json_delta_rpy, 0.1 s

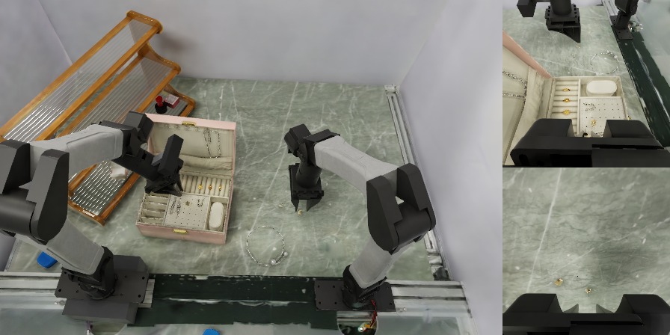R 221 -179 47, 2 0 -100, 2 -100 0, 28. L 227 154 115, -11 -73 -68, -99 12 2, 10. Camera -183 -2 922, 52 -3 -85, 1 -100 4

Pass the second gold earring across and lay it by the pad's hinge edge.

{"right": {"position": {"x": 1.1, "y": -0.2, "z": -3.4}, "grip": 0.37}, "left": {"position": {"x": -0.2, "y": 0.1, "z": -0.4}, "grip": 0.08}}
